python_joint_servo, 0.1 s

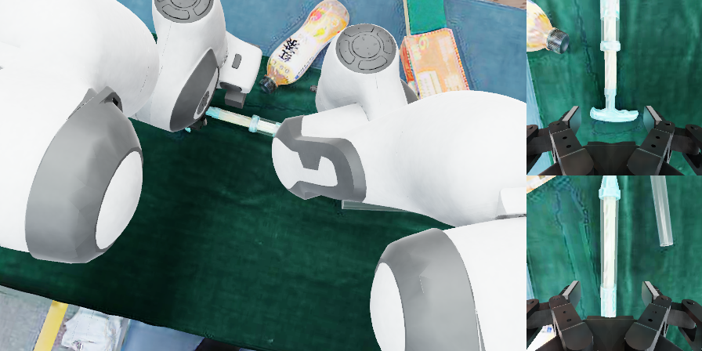R joints 16 51 5 -108 -10 158 76, 556 -24 88, 0 0 -100, -100 4 0, 70. L joints -5 48 -1 -115 2 163 40, 567 193 90, 0 0 -100, -100 4 0, 70. Camera 218 11 1105, 23 6 -97, 24 -97 0
right.servo_j([0.282, 0.896, 0.085, -1.878, -0.174, 2.766, 1.323])
right.gripper.move(0.070)
left.servo_j([-0.081, 0.839, -0.015, -2.005, 0.031, 2.844, 0.706])
left.gripper.move(0.070)

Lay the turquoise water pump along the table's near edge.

right.servo_j([0.288, 0.920, 0.083, -1.848, -0.174, 2.757, 1.327])
left.servo_j([-0.083, 0.864, -0.013, -1.979, 0.031, 2.843, 0.704])
left.gripper.move(0.071)
